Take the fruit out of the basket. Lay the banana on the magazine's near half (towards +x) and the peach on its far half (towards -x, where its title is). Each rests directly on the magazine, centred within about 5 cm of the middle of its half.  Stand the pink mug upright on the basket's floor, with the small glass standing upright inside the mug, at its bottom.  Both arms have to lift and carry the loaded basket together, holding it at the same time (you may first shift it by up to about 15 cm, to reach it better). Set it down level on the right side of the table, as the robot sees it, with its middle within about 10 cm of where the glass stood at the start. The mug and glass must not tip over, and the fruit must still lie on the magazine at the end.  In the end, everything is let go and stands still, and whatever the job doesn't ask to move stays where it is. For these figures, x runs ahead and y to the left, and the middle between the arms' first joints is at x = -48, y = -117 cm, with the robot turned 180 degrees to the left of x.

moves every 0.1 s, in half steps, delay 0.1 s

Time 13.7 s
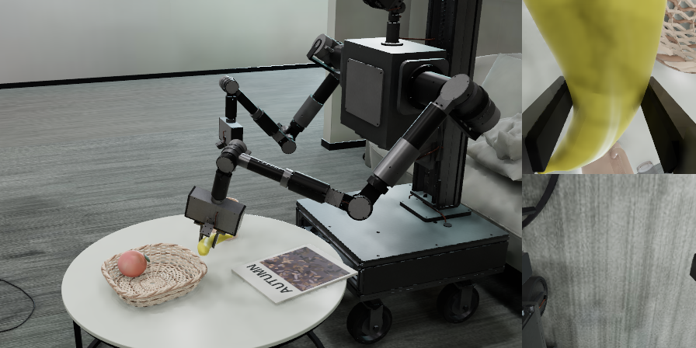C520 R468690798496600499465500594082e524678831 L464695652483593533410472533034e560651613

L598522534492568493500e513512494
L602520529493570491500e510512495
L604518525495572492500e512512496
L605514521498572493500e513512494
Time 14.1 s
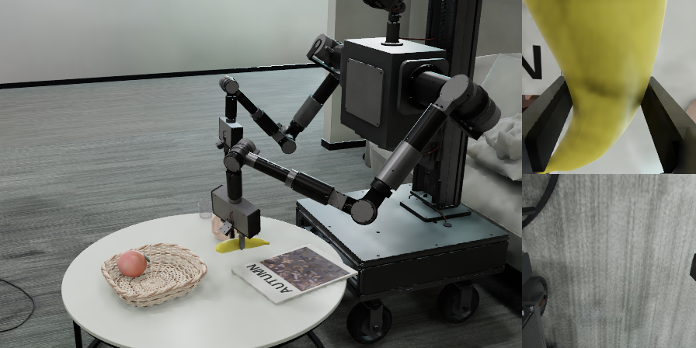C520 R468690798496600499465500594082e524678831 L486699659507595531439480577034e563653612

L605512517501570492500e513512494
L604510513502570490500e512510496
L602506507504570489500e512510496
L596502501507566488500e511510498
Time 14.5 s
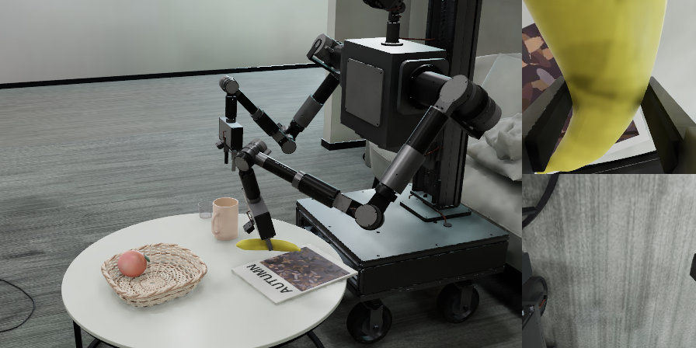C520 R468690798496600499465500594082e524678831 L509701662529593522487481597034e565655611

L589500496507562488500e511510498
L581498494509558488500e510508495
L571496492509550488500e510508495
L563496491509544488500e510508497
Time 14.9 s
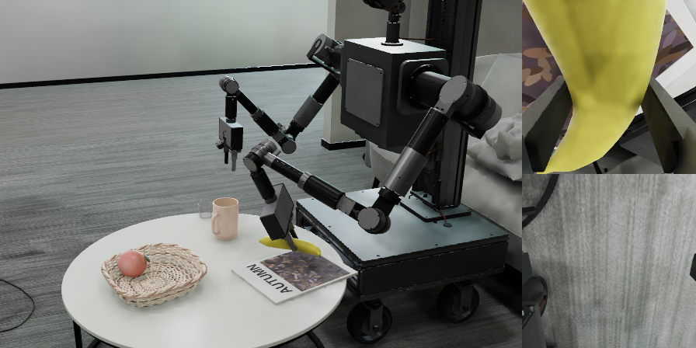C520 R468690798496600499465500594082e524678831 L527701660545589511528474592034e567657610

L552496491508538490500e507506498
L539496493507530494500e505504498
L527496495504522495500e504504499
L517498495501512496500e502502501
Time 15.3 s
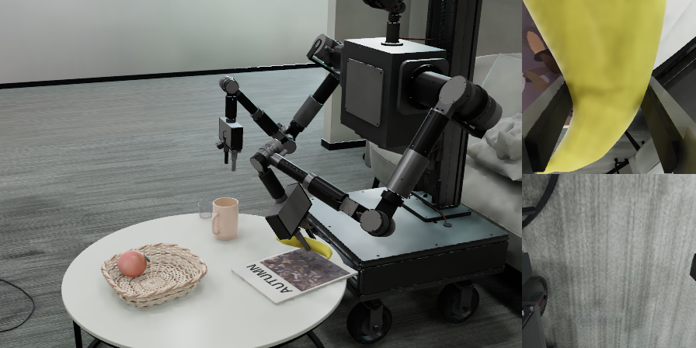C520 R468690798496600499465500594082e524678831 L536700658552585504547468582034e569658609

L504500499e500500500
hold
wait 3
L500512500
L500524500
